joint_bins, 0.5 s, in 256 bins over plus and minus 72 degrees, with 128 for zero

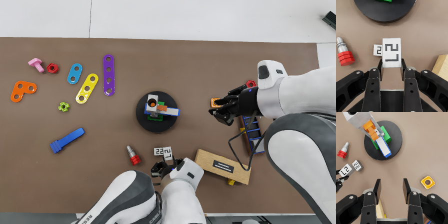R joints 11 0 4 -112 28 121 -47, 559 -156 241, 6 45 -89, 78 -58 -23, 41. L joints -50 2 -8 -126 24 132 -76, 379 -7 106, 30 9 -95, 12 -99 -5, 33. Camera 459 9 765, 16 -2 -99, 0 -100 2

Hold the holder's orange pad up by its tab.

131 140 135 128 153 143 80 117 133 119 141 123 102 133 207 1
